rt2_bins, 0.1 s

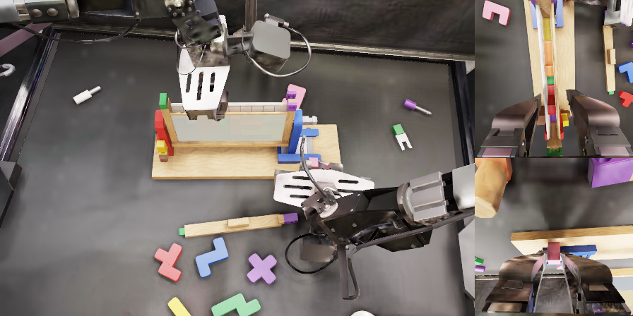R 141 -137 34, 66 6 -75, -5 100 3, 16. L 166 30 168, -1 -12 -99, -100 -5 1, 29. Camera -168 -42 699, 42 5 -90, 11 -99 -1

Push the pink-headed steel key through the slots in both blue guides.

0 128 128 128 128 128 128 255 128 128 128 128 128 128 152
